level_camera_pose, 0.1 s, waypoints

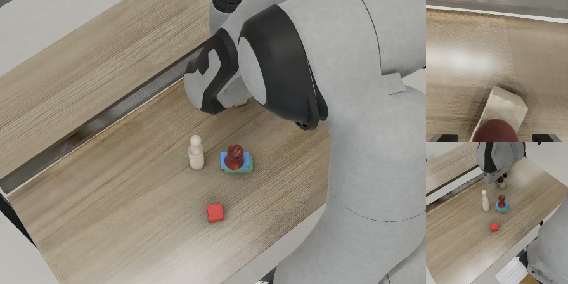R 51 1021 481, 6 99 -8, 74 0 67, 53. Camera 1067, 0 95 33, 100 0 0
R513755370506599492574500567053

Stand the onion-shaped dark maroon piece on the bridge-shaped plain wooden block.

R513749370506599492574501567072
